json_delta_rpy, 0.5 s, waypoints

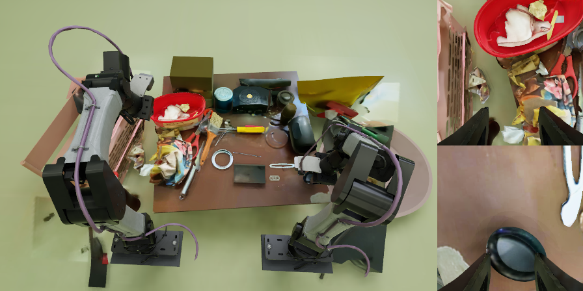R 232 -308 34, 1 18 -98, 100 -8 -1, 34. L 359 255 214, 42 -7 -91, -18 -98 -1, 39. Camera -107 9 850, 48 1 -87, 4 -100 0

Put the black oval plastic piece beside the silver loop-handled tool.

{"right": {"position": {"x": 0.9, "y": -1.2, "z": -10.5}, "rotation": {"roll": -0.3, "pitch": -0.4, "yaw": 0.0}, "grip": 0.34}, "left": {"position": {"x": 0.1, "y": 0.0, "z": 0.1}, "grip": 0.45}}
